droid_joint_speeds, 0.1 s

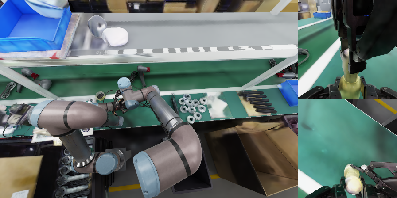R joints 108 -82 112 -119 -90 -16, 432 72 127, 0 0 -100, -57 82 0, 30. L joints 83 -60 141 -202 -145 -127, 430 75 67, 21 -84 -50, -97 -24 0, 40. Camera 75 -23 973, 41 -8 -91, -9 -100 4

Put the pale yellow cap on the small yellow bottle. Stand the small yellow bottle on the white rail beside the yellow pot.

[0.00, 0.01, 0.02, -0.03, 0.00, 0.00, 1.00, 0.00, 0.00, 0.00, 0.00, 0.00, 0.00, 0.99]
